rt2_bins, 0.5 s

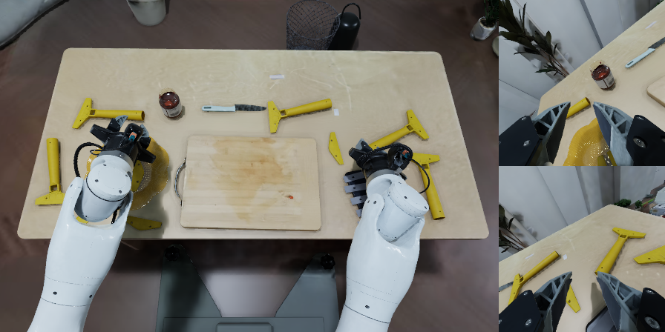R 536 -280 88, 83 -8 -55, -28 -91 -30, 38. L 546 311 117, 87 7 -48, -23 -82 -53, 35. Camera 154 11 851, 38 1 -93, 6 -100 2

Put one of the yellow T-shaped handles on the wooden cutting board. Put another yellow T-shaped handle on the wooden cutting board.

0 147 96 123 145 160 100 132 150 163 117 179 168 108 143
